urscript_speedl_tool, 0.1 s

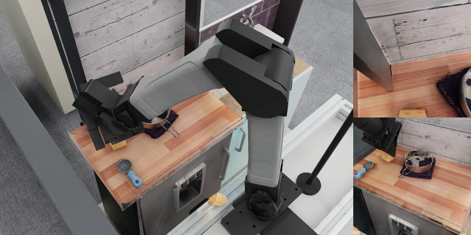R -151 667 484, -31 75 59, 88 0 47, 70. Camera 706, 0 77 64, 100 0 0

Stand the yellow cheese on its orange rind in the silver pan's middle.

speedl(in_tool([0.005, 0.001, -0.001, 0.00, 0.00, 0.00]), a=5)
rq_move(16)
